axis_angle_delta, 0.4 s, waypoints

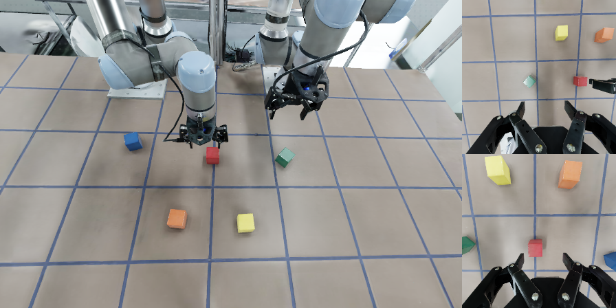R 451 -29 122, 0 1 -100, 1 -100 -1, 88. L 427 215 253, 0 0 -100, 1 -100 0, 87. Camera 814 18 707, -50 6 -87, 2 100 6

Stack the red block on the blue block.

right position: -1.8 2.5 -3.1; rotation: -0.77 0.15 0.62 0.8
left position: 0.0 0.0 0.0; gripper: 8.7
